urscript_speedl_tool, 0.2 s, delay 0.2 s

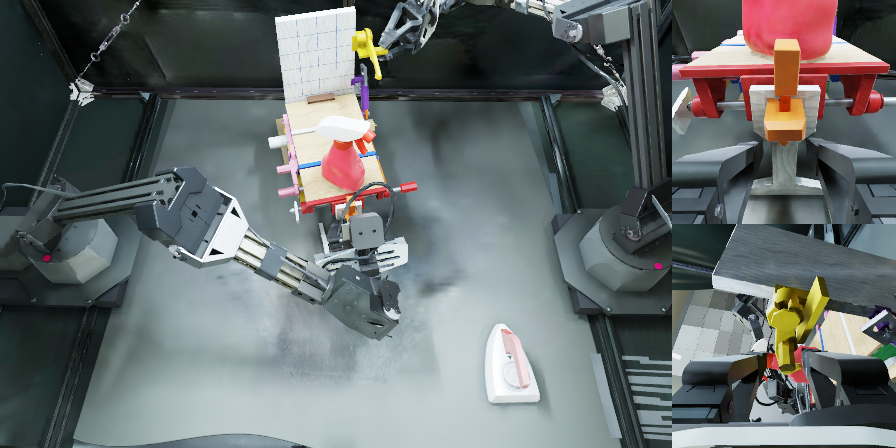R 75 574 724, -74 13 -66, -4 97 24, 28. L 15 751 482, -20 24 95, 98 0 21, 34. Camera 810, -1 84 54, 100 1 0

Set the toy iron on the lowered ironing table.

speedl(in_tool([0.000, 0.000, -0.038, -0.03, 0.02, -0.01]), a=5) # right
rq_move(102) # right
speedl(in_tool([-0.002, 0.000, -0.043, 0.00, 0.00, 0.00]), a=5) # left
rq_move(109) # left
